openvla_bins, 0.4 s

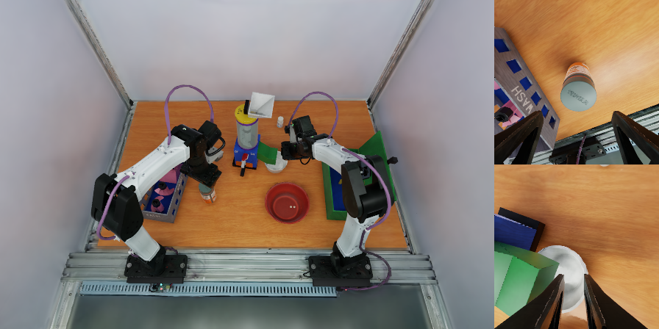R 151 -46 1051, -29 7 96, 96 -4 29, 19. L -148 50 916, 2 49 87, 86 44 -26, 74. Camera 966, -1 -51 -86

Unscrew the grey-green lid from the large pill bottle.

128 128 128 128 128 128 55 128 128 130 129 129 128 206
